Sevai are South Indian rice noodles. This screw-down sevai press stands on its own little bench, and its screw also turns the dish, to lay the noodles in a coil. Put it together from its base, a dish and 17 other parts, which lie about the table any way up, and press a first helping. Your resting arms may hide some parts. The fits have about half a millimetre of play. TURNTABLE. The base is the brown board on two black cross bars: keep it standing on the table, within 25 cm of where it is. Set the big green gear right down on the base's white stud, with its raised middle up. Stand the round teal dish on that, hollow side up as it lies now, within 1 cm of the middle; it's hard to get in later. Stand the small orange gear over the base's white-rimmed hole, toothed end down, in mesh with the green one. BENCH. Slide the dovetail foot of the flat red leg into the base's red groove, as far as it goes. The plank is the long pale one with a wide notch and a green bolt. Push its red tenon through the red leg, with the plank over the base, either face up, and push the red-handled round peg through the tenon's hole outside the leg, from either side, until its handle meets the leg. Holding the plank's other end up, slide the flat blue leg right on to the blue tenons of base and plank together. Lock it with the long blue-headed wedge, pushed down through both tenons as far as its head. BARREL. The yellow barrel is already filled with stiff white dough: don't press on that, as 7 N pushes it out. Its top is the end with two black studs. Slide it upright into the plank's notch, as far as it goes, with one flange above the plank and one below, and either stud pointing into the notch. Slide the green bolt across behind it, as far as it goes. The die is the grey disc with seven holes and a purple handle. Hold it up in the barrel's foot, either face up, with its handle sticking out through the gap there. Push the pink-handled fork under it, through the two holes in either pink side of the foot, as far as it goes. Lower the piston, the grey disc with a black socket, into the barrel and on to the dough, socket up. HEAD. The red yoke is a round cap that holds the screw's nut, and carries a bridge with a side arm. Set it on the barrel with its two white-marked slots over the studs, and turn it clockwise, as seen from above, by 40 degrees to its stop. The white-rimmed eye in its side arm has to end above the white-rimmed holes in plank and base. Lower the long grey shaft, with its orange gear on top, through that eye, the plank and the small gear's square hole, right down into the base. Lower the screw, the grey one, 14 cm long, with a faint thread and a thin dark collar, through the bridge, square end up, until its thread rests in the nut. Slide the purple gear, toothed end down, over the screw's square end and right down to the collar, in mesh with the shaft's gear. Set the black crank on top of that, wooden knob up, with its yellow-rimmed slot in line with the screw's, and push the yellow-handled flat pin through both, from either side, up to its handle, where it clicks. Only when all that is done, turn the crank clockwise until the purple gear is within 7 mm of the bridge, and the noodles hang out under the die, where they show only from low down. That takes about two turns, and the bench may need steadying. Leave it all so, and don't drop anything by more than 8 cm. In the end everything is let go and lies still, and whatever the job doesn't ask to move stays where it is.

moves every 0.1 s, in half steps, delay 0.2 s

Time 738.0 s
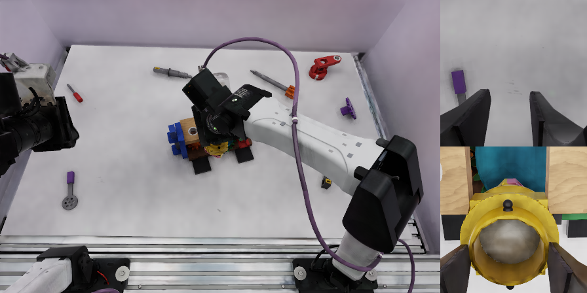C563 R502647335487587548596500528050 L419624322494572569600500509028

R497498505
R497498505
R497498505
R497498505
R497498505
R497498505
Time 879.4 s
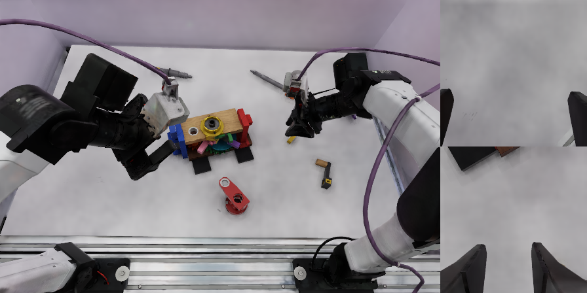C563 R550645343430569516523501597030 L467624311538587531551509414078

R532518614504532484500 L561516481498544499500
R531520616505532486500 L561518481497544497500
R533522616507532486500 L564522482497544497500
R533522616507532486500 L564522482497542497500
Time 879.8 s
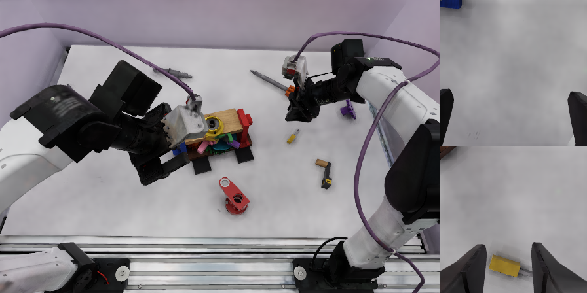C563 R552647357435572524534500594030 L475627308541589522534507406078

R533522616507530486500 L566526482497544497500
R531524618507530488500 L565526480497544495500
R531524616507530488500 L563526480497544495500
R532528612507530488500 L567530479497546495500
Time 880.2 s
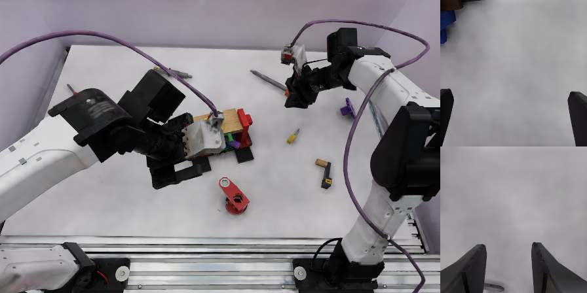C563 R555651372441574531545499590030 L482632307543589513517506402078

R532530612507530488500 L570536476495548495500
R528526598508526490500 L565534478495544495500
R525528593508524490500 L568538477494546493500
R524532587506522490500 L575540477496550491500
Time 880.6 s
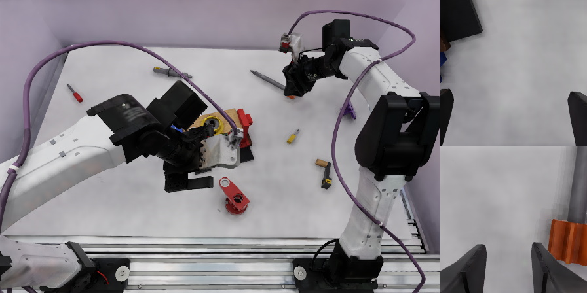C563 R557655386446576537553497585030 L490639305543590502498504400078

R520524571506518492500 L565530480496542491500
R508536556504516493500 L565534478496542491500
R494548541501512494500 L562534476496542491500
R494534534502510493500 L560530477495540489500
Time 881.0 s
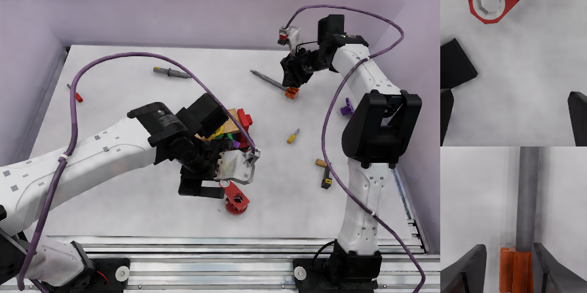C563 R559659397450575542559494581030 L498646303542590493480501402078

R498520533504508493500 L556532476494536491500
R498508525506506492500 L546528478494532491500
R496494526509506494500 L542524479494528491500
R497496521507506494500 L540524480494526491500
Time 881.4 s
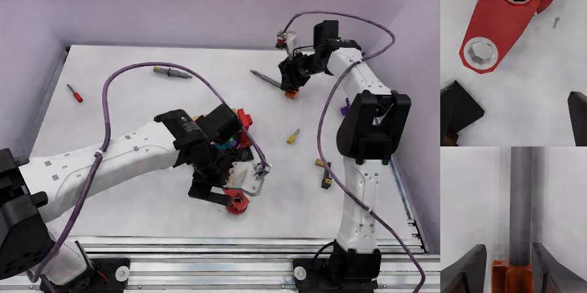C563 R559665399451577541561496579030 L505653301541590485465501406078

R497498519507506494500 L537526476492524492500
R497498519507504494500 L532520478492520494500
R498500515505502497500 L530516478492514494500
R501502512 L526512479494512493500
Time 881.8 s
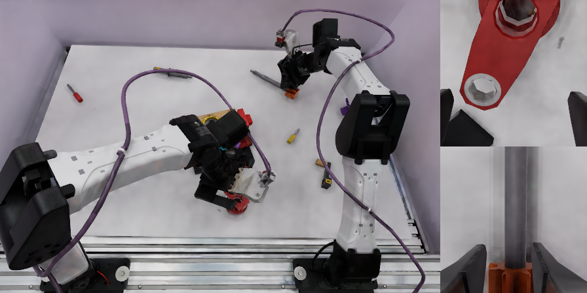C563 R559664400453577543562495578030 L509658301541589481457501410078

R504502507 L525510477494508493500
R505502503 L521512476493508496500
L517518475491508496500
L512524474489506499500
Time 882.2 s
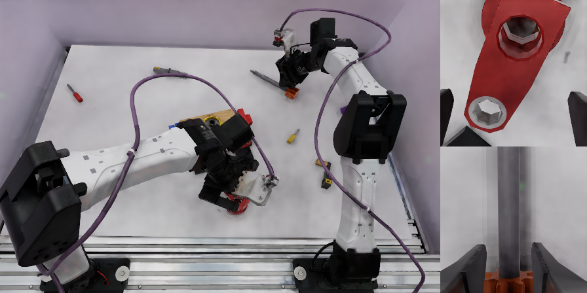C563 R558665402454577544562492578030 L512660301542589481454502411078

L510522473489506499500
L505518472490506500500
L501516471488504501500
L499514469488504503500
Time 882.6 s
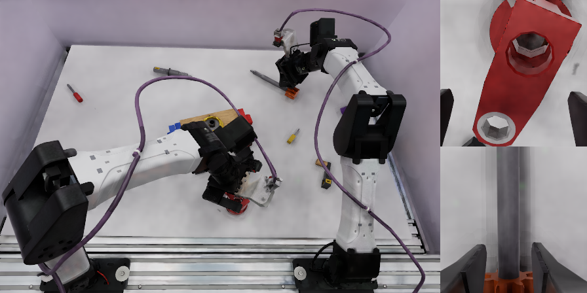C563 R558665402454577545562492578030 L514661301543588482454504412078

L497514470488504503500
L495516470488504503500
L493514473488504503500
L495510481490502502500
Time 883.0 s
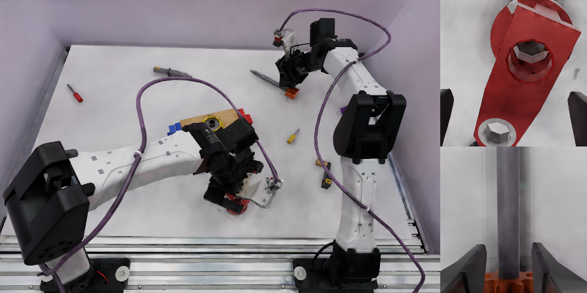C563 R558665402454577545562492578030 L515662300543588481453504412078

L498504490
L497500495
L495498497
L496498499
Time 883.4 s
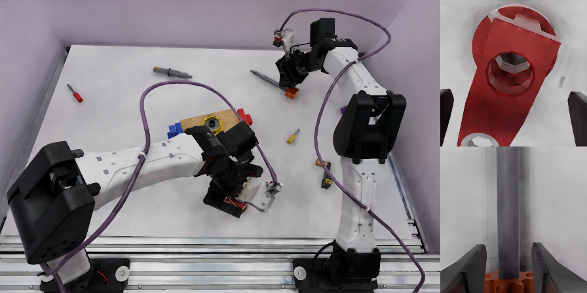C563 R558665402454577545562492578030 L515663298543587477451500413078

hold
hold
hold
L501498504
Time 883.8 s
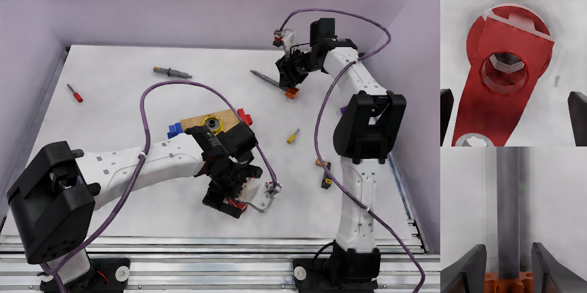C563 R558665402454577545562492578030 L514664297542587476451499413078

L501498504
L501498504
L501498504
L501498504
L508508500
L514516497502502500500
L519528493
L521534493502504500500
L521536493
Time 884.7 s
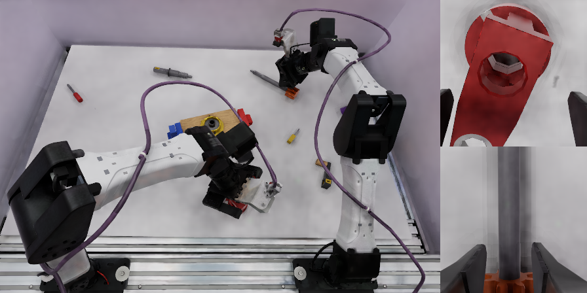C563 R558665402454577544562492578030 L514664297542587475451499413078

L516530496
L514526497
L512522497
L512524497
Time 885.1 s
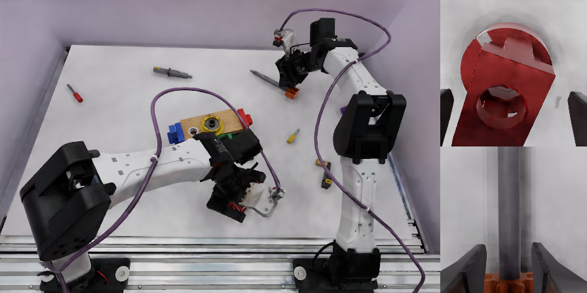C563 R558665402454577544562492578030 L517668295541587474450498413078

L511526495
L511528495
L508522498
L504516501
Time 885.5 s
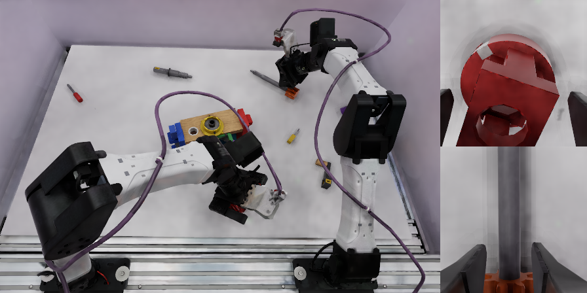C563 R558665402454577544562492578030 L518670295542587474450499413078

L502512501
L500510502
L500510502
L500510502
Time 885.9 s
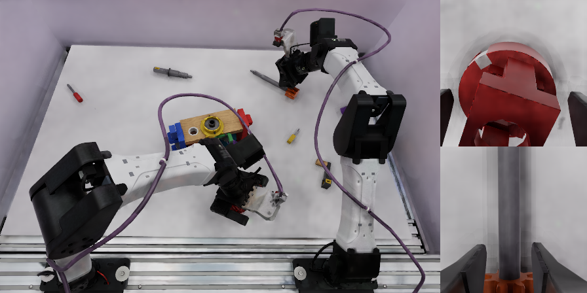C563 R558665402454577544562492578030 L519671294542587474450499413078

L500506502
L500504502
hold
hold
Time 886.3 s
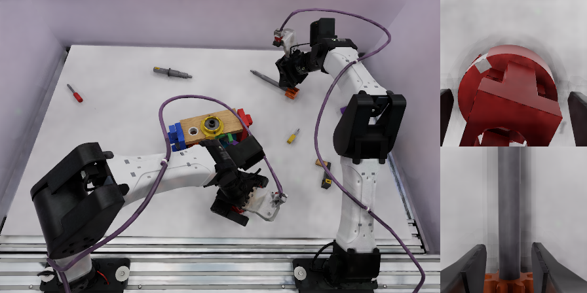C563 R558665402454577544562492578030 L519672294542587475450499413078

hold
hold
L498500500498502500460
L500500500498502500460
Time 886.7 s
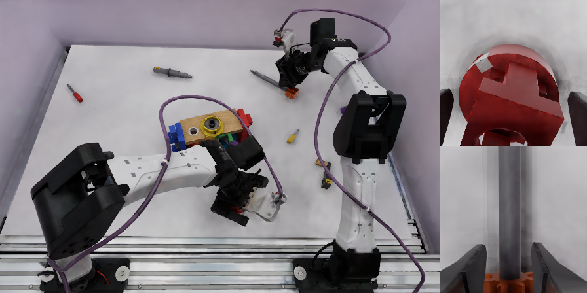C563 R558665402454577544562492578030 L519672294542588476450500413078

L500500500498502500460
L500500500500502500460
L500500500500502500460
L500500500498502500460
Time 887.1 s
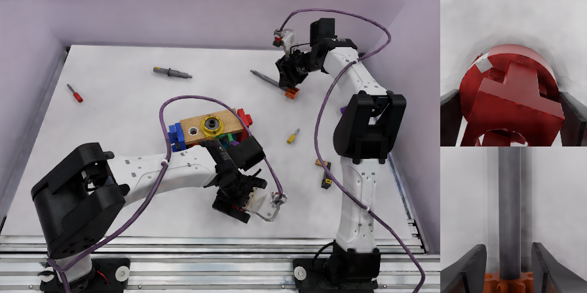C563 R558665402454577544562492578030 L519673294542588476450500413062

L500488498
L500476498
L500458498
L500440500
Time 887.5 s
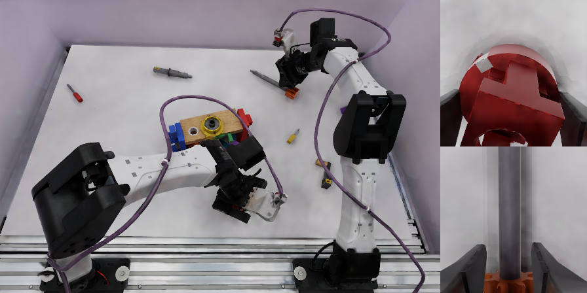C563 R558665402454577544562492578030 L519673294541588475450499413062

L505428503
L507422504504500493490
L505434503504500491490
L507442502504500491490
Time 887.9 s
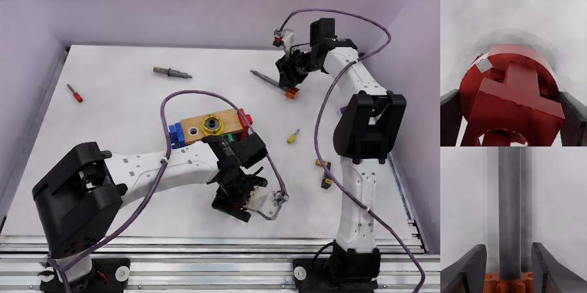C563 R558665402454577544562492578030 L518669294538589473450495413062

L507446504505500488490
L512446507507500488490
L515446509507500486490
L515446509507500486490
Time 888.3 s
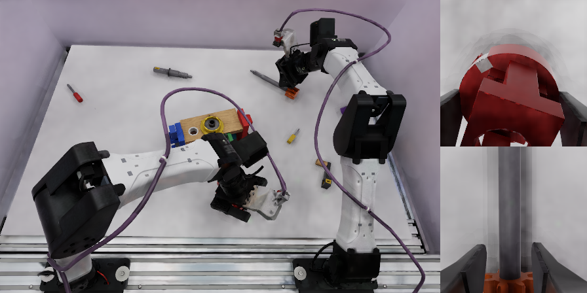C563 R558665402454577544562492578030 L517668293536589472450493414062

L515450509507500486490
L512464507505500488490
L507484502503500495490
hold
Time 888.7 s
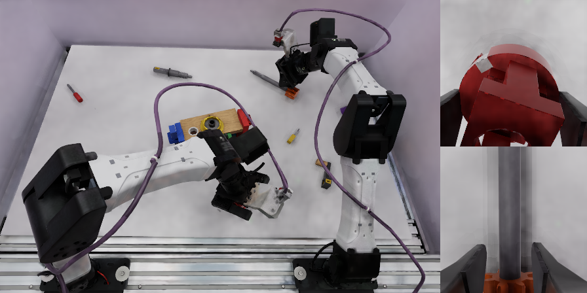C563 R558665402454577544562492578030 L518662294540588475450498413062

L500510500
L500510500
L500510500
L500510500
L500510500
L500510500
L500510500
L500508500
L500508500
L500504500
